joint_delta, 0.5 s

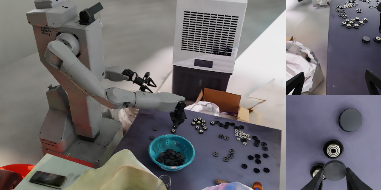R joints -61 -12 81 48 11 -4 72, 685 26 48, -9 17 -98, 87 49 1, 32. L joints -31 4 3 -125 3 26 1, 442 248 142, 92 -1 -38, -2 -100 -2, 89. Camera 977 -1451 1307, -28 78 -56, 94 34 0

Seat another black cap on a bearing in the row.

R503509503490502501499493 L500500500500500500500499
